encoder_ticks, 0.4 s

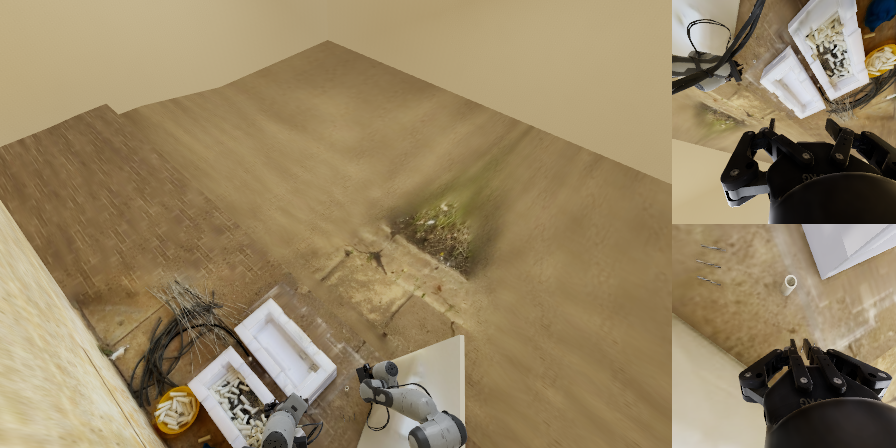R joints -13 25 28 -132 16 165 73, 549 -114 67, 14 30 -95, 95 23 21, 18. L joints 0 -44 -6 -106 -1 92 -7, 348 233 689, 50 0 -87, -3 100 -1, 87. Camera 81 79 2026, 63 -5 -78, -7 -100 0
1901,2330,2364,551,2227,3921,2876,18,2044,1548,1979,839,2035,3092,1967,87

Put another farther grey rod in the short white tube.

1658,2459,2489,650,2427,3777,2757,18,2044,1548,1979,839,2035,3092,1967,88
